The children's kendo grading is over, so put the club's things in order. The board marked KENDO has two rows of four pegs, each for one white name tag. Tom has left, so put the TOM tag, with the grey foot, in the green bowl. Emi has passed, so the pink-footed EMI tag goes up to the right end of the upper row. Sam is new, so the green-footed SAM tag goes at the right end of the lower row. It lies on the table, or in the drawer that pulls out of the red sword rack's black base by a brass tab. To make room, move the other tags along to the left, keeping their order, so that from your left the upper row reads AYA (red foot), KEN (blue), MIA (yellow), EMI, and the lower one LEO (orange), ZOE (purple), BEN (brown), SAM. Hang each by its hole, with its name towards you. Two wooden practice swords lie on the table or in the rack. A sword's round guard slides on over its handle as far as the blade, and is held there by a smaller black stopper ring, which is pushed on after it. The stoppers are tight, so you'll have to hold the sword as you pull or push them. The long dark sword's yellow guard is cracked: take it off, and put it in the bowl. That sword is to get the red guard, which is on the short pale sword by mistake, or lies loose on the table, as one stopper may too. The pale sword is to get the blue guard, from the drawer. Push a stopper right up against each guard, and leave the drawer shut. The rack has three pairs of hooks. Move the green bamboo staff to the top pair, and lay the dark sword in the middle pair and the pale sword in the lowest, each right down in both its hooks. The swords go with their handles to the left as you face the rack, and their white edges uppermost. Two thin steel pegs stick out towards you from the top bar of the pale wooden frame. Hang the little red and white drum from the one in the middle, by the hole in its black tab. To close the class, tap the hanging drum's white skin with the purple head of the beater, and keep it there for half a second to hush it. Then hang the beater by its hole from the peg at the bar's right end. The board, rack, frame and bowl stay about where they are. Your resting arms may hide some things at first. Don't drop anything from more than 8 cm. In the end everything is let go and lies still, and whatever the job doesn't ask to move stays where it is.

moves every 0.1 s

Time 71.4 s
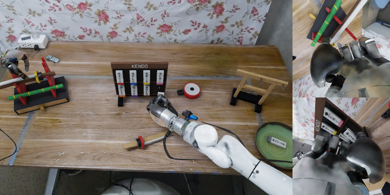C555 R515693382503546589600506494024e604642264 L374675401495600498468500595034e383631277

R498496507505496498490
R499496508505496497490
R499496508504497497490
R498495509505497497490
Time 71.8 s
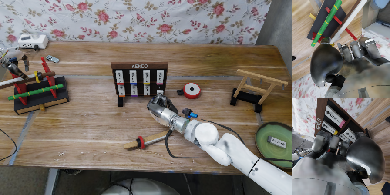C555 R514692384500542591600502499024e603642265 L374675401495600498468500595034e383631277

R498495509505496498490
R499497505502498499490
R500497502
R499496501
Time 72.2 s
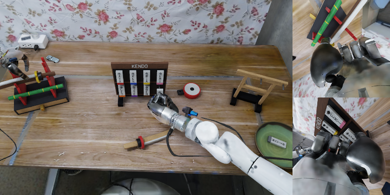C555 R514692386499538592600500501024e603642266 L374675401495600498468500595034e383631277

R498496500
R498496500
R498496500
R499497500
R500498501
